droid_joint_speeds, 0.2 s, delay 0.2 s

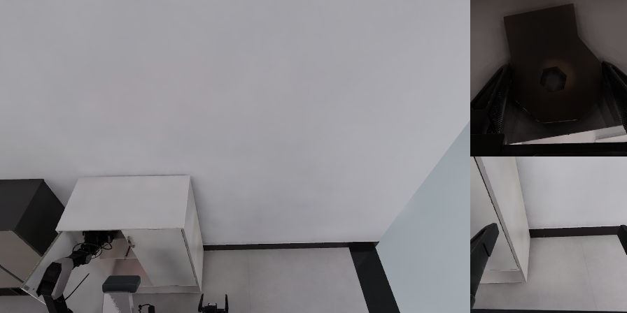R joints -3 1 1 -1 1 0, 131 -339 235, 99 -3 -13, -3 -100 -3, 106. L joints -11 101 -61 -18 3 2, 480 255 253, 86 -10 -50, -12 -99 1, 76. Camera -334 -432 1701, 69 -1 -73, -1 -100 0

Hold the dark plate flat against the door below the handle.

[0.00, 0.00, 0.00, 0.00, 0.00, 0.00, 0.00, -0.07, -0.30, 0.27, -0.03, 0.08, -0.01, 0.66]
